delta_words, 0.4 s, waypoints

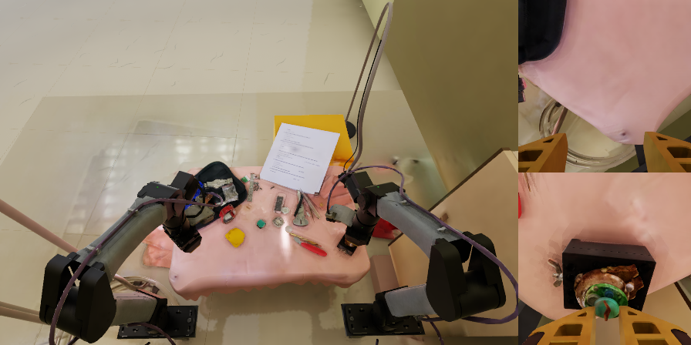R 278 832 334, 0 100 -1, 51 1 86, 11. L -222 792 314, 0 100 0, 72 0 -70, 45. Camera 894, -1 82 57, 100 1 0

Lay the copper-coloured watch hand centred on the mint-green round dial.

R up 19 near 1 open 15 L tipaway 0 open 1
